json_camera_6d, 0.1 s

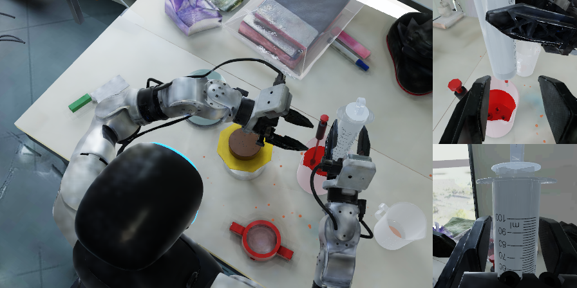R 227 -28 765, 16 -96 21, 99 15 -3, 38. L 158 -16 798, 92 35 14, -27 87 -41, 39. Camera 927, 0 -45 -89
{"right": {"position": [0.227, -0.028, 0.765], "rotation": [-0.001, -0.215, -0.977, 0.987, 0.155, -0.035], "gripper": 0.038}, "left": {"position": [0.158, -0.016, 0.798], "rotation": [0.270, -0.345, -0.899, -0.270, 0.869, -0.415], "gripper": 0.039}}

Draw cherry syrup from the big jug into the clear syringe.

{"right": {"position": [0.224, -0.023, 0.799], "rotation": [-0.085, -0.115, -0.990, 0.973, 0.203, -0.108], "gripper": 0.000}, "left": {"position": [0.176, -0.045, 0.781], "rotation": [0.249, -0.384, -0.889, -0.221, 0.871, -0.439], "gripper": 0.041}}
